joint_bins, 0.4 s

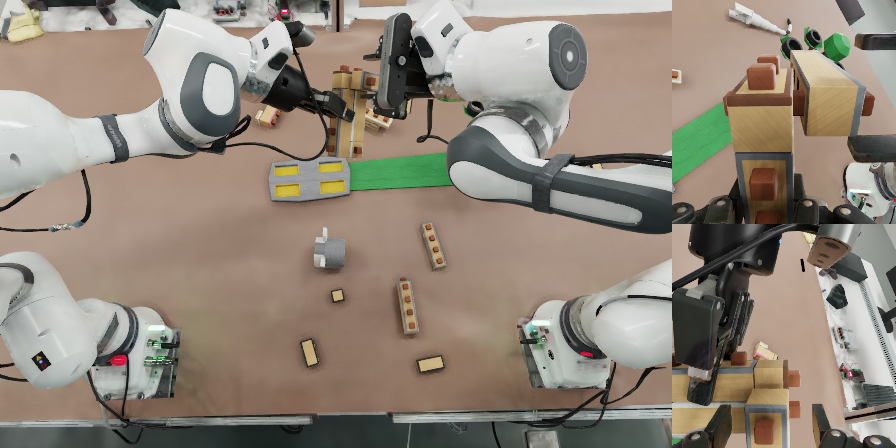R joints 31 -20 19 -135 10 166 -52, 401 -42 453, 49 57 -66, 83 -8 56, 59. L joints -53 -8 1 -128 -55 154 20, 372 6 381, 5 -74 -67, -50 -60 63, 31. Camera -94 18 1032, 35 1 -94, -1 -100 -1

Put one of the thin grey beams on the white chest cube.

122 84 110 117 119 75 114 176 128 128 128 128 128 128 128 1
